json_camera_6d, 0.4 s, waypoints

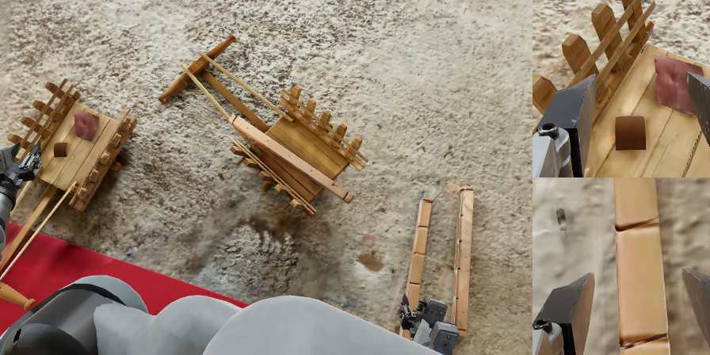R 366 300 1112, 14 -32 94, 97 23 -6, 49. L -553 -75 1050, -5 -66 75, 100 -5 2, 46. Camera 1196, 0 -29 -96
{"right": {"position": [0.366, 0.300, 1.112], "rotation": [0.193, -0.919, -0.343, 0.972, 0.227, -0.063], "gripper": 0.049}, "left": {"position": [-0.553, -0.075, 1.050], "rotation": [-0.029, -0.748, -0.663, 0.998, -0.053, 0.017], "gripper": 0.046}}

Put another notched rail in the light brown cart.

{"right": {"position": [0.371, 0.292, 1.133], "rotation": [0.193, -0.920, -0.342, 0.971, 0.228, -0.066], "gripper": 0.050}, "left": {"position": [-0.553, -0.075, 1.050], "rotation": [-0.029, -0.748, -0.663, 0.998, -0.054, 0.017], "gripper": 0.047}}
